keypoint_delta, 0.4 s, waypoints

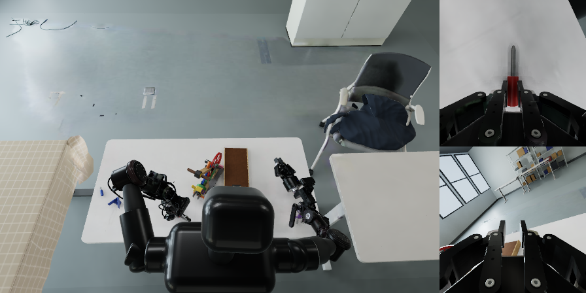R 318 1097 627, -36 0 93, 81 50 31, 24. L -192 1248 395, 12 99 -6, -48 0 -88, 16. Camera 1267, 1 84 54, 100 -2 0

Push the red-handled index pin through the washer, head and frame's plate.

R500500500504502501496498499 L505439498517499519494499494
